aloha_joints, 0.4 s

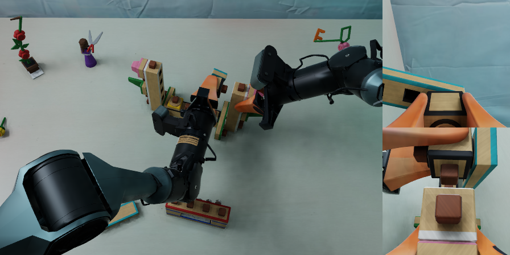R joints 1 106 -64 58 54 -107, 375 -137 123, 20 67 -71, 96 -29 -1, 32. L joints -60 126 -62 -46 -67 -70, 393 -63 144, 96 -30 1, -1 1 100, 31. Camera -11 -3 706, 48 -3 -88, -2 -100 2
[-1.052, 2.199, -1.085, -0.800, -1.177, -1.228, 0.31, 0.010, 1.858, -1.125, 1.006, 0.945, -1.868, 0.32]

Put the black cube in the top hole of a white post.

[-1.075, 2.214, -1.120, -0.832, -1.176, -1.199, 0.00, 0.010, 1.858, -1.125, 1.006, 0.945, -1.868, 0.00]
